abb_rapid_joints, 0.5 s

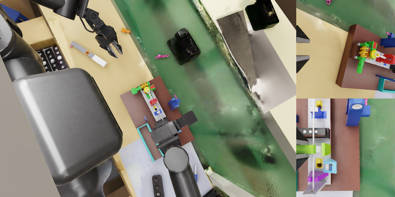R joints -41 -48 82 -127 -129 10 -84, 261 -100 152, 10 0 -99, -3 -100 0, 16. L joints -86 98 -134 -113 28 -5 -32, 238 334 151, 16 -59 -79, -97 -26 0, 22. Camera 192 -67 973, 8 16 -98, 88 -48 0
T_ROB_R: MoveAbsJ [-41.4,-48.5,82.3,-127.1,-128.9,9.6,-83.7], vmax, fine, tool0;
T_ROB_R: g_MoveTo 15.9;
T_ROB_L: MoveAbsJ [-85.6,98.3,-134.0,-113.4,27.5,-4.7,-32.2], vmax, fine, tool0;
T_ROB_L: g_MoveTo 21.8;

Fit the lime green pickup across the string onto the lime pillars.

T_ROB_R: MoveAbsJ [-44.9,-48.3,85.1,-126.0,-130.3,8.8,-82.3], vmax, fine, tool0;
T_ROB_R: g_MoveTo 0.5;
T_ROB_L: g_MoveTo 21.7;
